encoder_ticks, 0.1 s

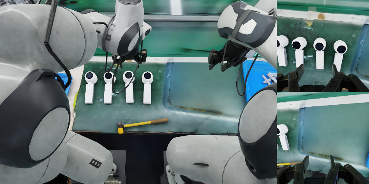R joints 0 -22 -22 -147 1 123 -21, 378 -313 231, 0 17 -98, 1 -98 -17, 53. L joints -22 -14 0 -148 4 134 -30, 408 57 199, 5 4 -100, 10 -99 -4, 71. Camera -99 -5 907, 47 3 -88, 2 -100 -2
2053,1799,1795,372,2063,3444,1804,53,1801,1884,2054,365,2098,3577,1708,71

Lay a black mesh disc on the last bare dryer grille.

2053,1799,1795,372,2063,3444,1804,54,1800,1803,2083,344,2063,3499,1765,70
